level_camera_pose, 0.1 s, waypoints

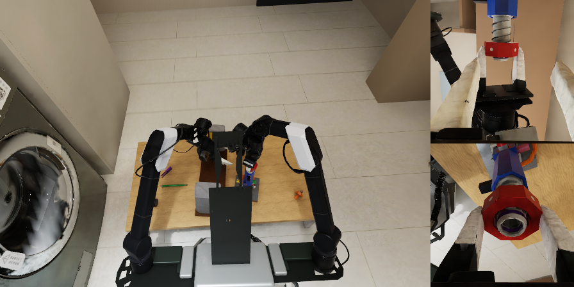R 126 916 506, -3 100 1, 47 0 88, 50. L 36 912 545, 84 50 -20, 21 4 98, 69. Camera 1439, -2 83 56, 100 3 0
R532729377497600501547500588050 L509728386584550480521504598069

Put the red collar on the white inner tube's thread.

R532729377499600501570500572009 L509728386584550480521504598070
